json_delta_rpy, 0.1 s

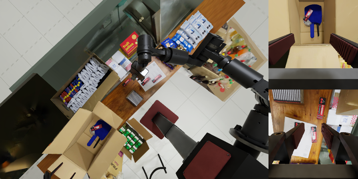R 576 -158 137, 3 10 -99, 100 2 4, 42. L 529 508 291, 1 -35 -94, -100 -4 0, 83. Camera 502 -50 980, 3 -4 -100, -77 -63 0

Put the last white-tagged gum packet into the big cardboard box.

{"right": {"position": {"x": 3.7, "y": -16.5, "z": -20.1}, "rotation": {"roll": -2.2, "pitch": 0.4, "yaw": 2.2}, "grip": 0.52}, "left": {"grip": 1.00}}
